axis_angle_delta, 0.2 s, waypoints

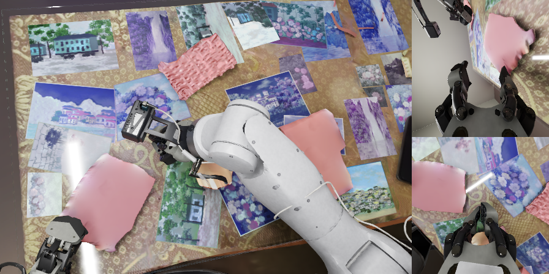R 390 136 67, 20 49 -85, 93 -37 0, 0. L 214 287 89, 84 -39 -39, -41 2 -91, 64. Camera 155 185 853, 30 -18 -94, -4 -98 18

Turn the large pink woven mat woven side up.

right position: -0.1 1.5 -0.6; rotation: -0.28 0.17 0.95 4.7
left position: -0.9 -0.2 -0.7; rotation: 0.76 -0.42 -0.49 6.2; gripper: 6.4
